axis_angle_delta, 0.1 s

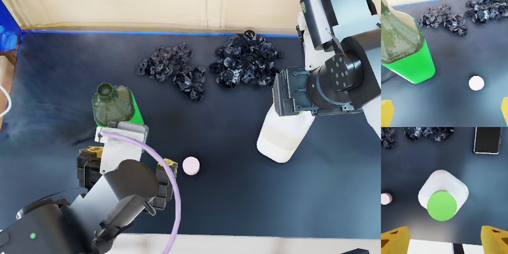R 269 -156 257, 30 3 -95, 9 -100 -1, 59. L 190 118 192, 74 -12 -67, -19 -98 -2, 93. Camera 1 -2 815, 37 4 -93, 1 -100 -4

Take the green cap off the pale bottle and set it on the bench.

right position: 0.2 0.0 -0.4; rotation: -0.77 0.40 -0.50 1.0; gripper: 5.9
left position: 0.0 0.4 0.8; rotation: -0.71 -0.44 0.56 2.0; gripper: 9.3
